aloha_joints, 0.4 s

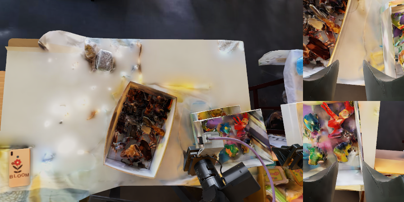R joints -19 103 113 -67 -20 -30, 406 -321 265, 59 17 -79, 29 -96 1, 39. L joints -41 103 114 -77 -29 -48, 330 27 262, 58 14 -80, 24 -97 0, 39. Camera 385 284 863, 15 -14 -98, 20 -97 17
[-0.710, 1.802, 1.992, -1.346, -0.512, -0.841, 0.45, -0.327, 1.805, 1.981, -1.176, -0.357, -0.516, 0.45]

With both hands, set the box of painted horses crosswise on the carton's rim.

[-0.836, 2.049, 2.259, -1.431, -0.656, -1.106, 0.45, -0.359, 1.898, 1.990, -1.068, -0.466, -0.614, 0.45]
